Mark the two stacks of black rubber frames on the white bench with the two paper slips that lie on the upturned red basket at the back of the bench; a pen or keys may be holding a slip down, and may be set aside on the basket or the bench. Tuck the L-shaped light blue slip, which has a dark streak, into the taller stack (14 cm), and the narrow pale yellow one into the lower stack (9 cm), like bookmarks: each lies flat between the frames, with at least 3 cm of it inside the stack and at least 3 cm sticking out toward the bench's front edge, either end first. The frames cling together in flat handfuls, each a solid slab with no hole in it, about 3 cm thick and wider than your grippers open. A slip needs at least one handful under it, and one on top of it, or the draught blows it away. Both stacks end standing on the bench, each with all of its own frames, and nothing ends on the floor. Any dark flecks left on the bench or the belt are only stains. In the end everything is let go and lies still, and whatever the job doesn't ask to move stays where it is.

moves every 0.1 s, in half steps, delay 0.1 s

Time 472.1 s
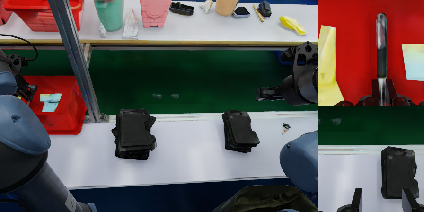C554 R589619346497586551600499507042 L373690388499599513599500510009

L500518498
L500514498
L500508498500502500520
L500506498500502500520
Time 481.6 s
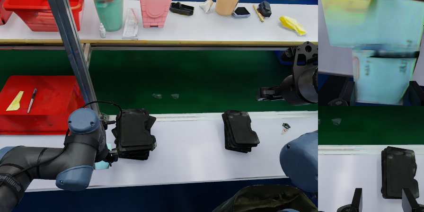C554 R589619346497586551600499507042 L461697319500600500598500522057

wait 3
R496506500498498500500
R484522501492496503500
R466546501483490507500
R450570502475486512500
R436588497469482516500
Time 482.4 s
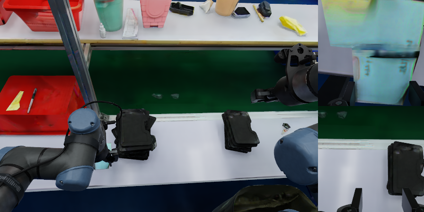C554 R585623346493589546599502511042 L461697319500600500598500522057

R424602492464480519500
R415610486460480525500
R409612479456480531500
R408608475453480537500
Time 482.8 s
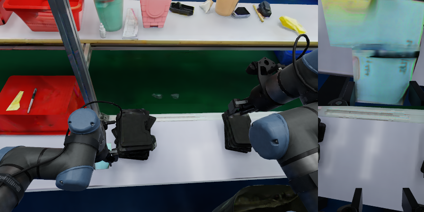C554 R571642345476595522596520521042 L461697319500600500598500522057

R406600471453482541500
R408590469452486547500
R412576469452492549500
R420562476454496551500
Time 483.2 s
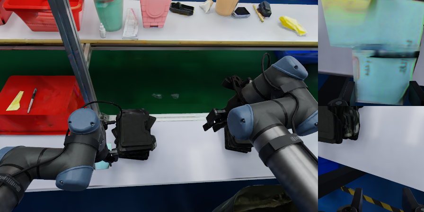C554 R554660339450586490584551520042 L461697319500600500598500522057

R427548483458502551500
R438536491462506551500
R448526500466510550500
R459520509471514546500
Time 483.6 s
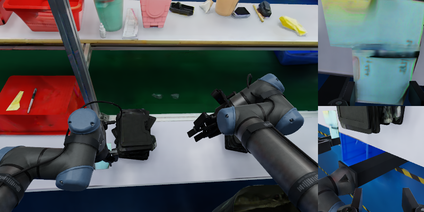C554 R541668337425560472562578502042 L461697319500600500598500522057

R469514516473516540500
R478510520477516534500
R484508521482514529500
R491506515488512521500
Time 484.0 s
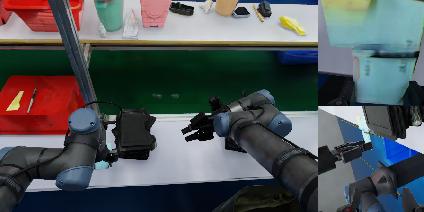C554 R535671339411535471540590483042 L461697319500600500598500522057

R495504510493508512500
R500502504498502504500
hold
hold
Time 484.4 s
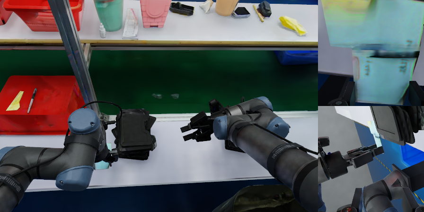C554 R534671341407527474533592478042 L461697319500600500598500522057

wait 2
R498500500
R494500498500500504500
R490502493501498508500
R485502489501496514500
